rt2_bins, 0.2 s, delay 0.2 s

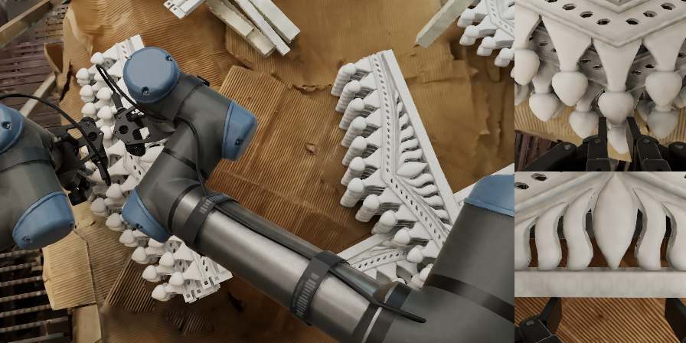R 616 116 100, 0 0 -100, 99 16 0, 88. L 584 320 114, 1 -4 -100, -99 -16 0, 19. Camera 319 41 950, 23 -6 -97, -23 -97 0

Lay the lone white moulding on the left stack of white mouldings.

0 128 128 126 128 128 127 0 128 128 126 128 128 128 200
